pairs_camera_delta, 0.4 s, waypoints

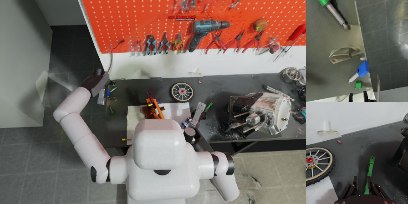R 311 50 1193, 47 -50 73, 87 41 -28, 22. L -290 -123 1309, 5 6 100, -99 -14 6, 24. Camera 1152, 1 -47 -88

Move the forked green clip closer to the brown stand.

R: position x=+17 y=-5 z=+5 rotation rx=-3.2 ry=-1.1 rz=+8.7 grip=-1 | L: position x=-3 y=-1 z=+1 rotation rx=+0.3 ry=-0.1 rz=+0.0 grip=+1
